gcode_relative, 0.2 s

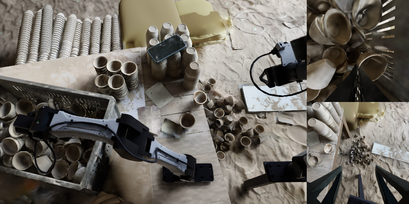R 300 -89 240, 48 15 -87, 31 -95 1, 77. L 175 647 142, 54 1 -84, 78 -39 49, 5. Camera -140 333 914, 45 1 -89, -1 -100 -2

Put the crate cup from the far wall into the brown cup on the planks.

T1 G91 G1 X0.0 Y0.0 Z0.0 A0.0 B0.0 C0.0 S77.9
T2 G91 G1 X-0.4 Y-21.7 Z48.0 A7.5 B-0.2 C-3.5 S0.0
